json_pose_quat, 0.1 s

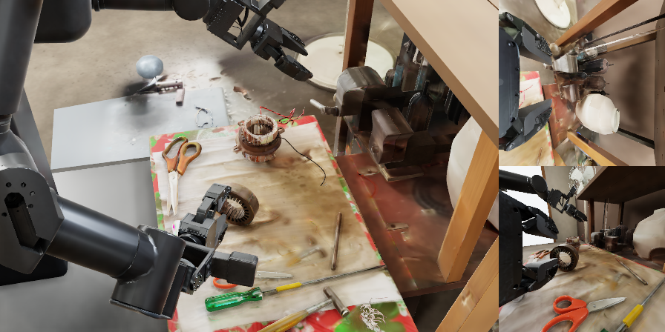R 211 -88 100, 50 81 -31, -16 -26 -95, 50. L 478 232 183, 81 -11 -58, -14 -99 -1, 82. Camera 102 -855 923, 15 72 -68, 98 -20 0
{"right": {"position": [0.211, -0.088, 0.100], "rotation": [0.567, -0.778, 0.220, -0.161], "gripper": 0.050}, "left": {"position": [0.478, 0.232, 0.183], "rotation": [0.027, 0.886, -0.067, 0.458], "gripper": 0.082}}

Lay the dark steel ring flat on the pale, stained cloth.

{"right": {"position": [0.216, -0.077, 0.098], "rotation": [0.566, -0.778, 0.220, -0.162]}}
